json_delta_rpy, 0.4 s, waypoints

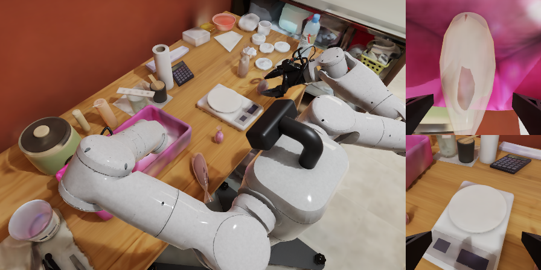R 263 -412 185, 75 31 -58, 40 -92 2, 89. L 542 239 114, 62 53 -58, -65 76 1, 89. Camera -28 321 868, 39 -45 -81, -76 -65 0

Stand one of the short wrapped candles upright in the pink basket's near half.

{"right": {"grip": 0.99}, "left": {"position": {"x": -4.1, "y": -6.3, "z": 31.9}, "rotation": {"roll": 0.2, "pitch": -0.5, "yaw": -0.6}, "grip": 1.00}}
